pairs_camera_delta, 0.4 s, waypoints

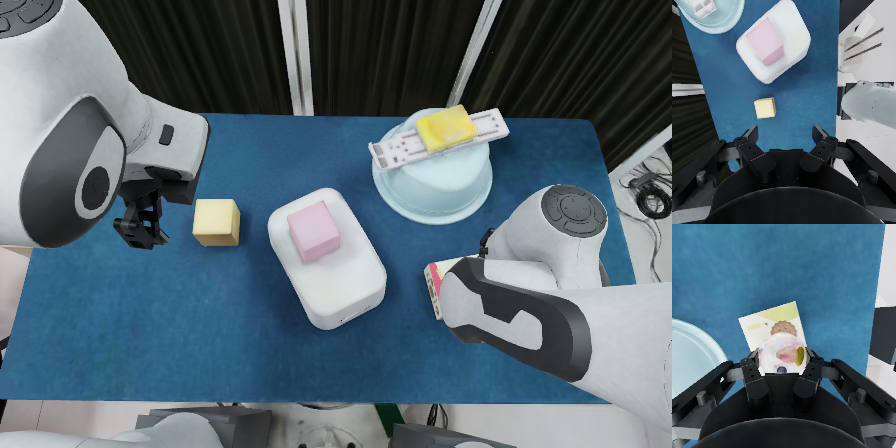R 259 102 789, 0 36 93, -8 93 -36, 63. L -221 -24 591, -3 35 93, -12 93 -36, 85. Camera 849, 1 -37 -93

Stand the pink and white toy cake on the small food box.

R: position x=+1 y=-5 z=+4 rotation rx=-0.5 ry=-0.6 rz=+0.4 grip=-39
